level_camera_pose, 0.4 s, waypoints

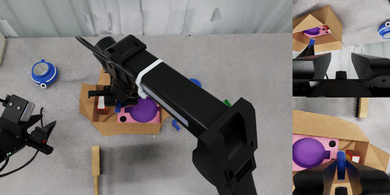R -75 580 217, -20 97 -10, -97 -21 -13, 18. L -252 514 148, 34 68 65, -91 6 42, 43. Camera 740, 1 92 39, 100 -1 0
R481645304480597490403479487018 L437629287534568565409506542043

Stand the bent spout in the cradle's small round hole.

R482658303500600499400500502000 L418622278503582557400500505043
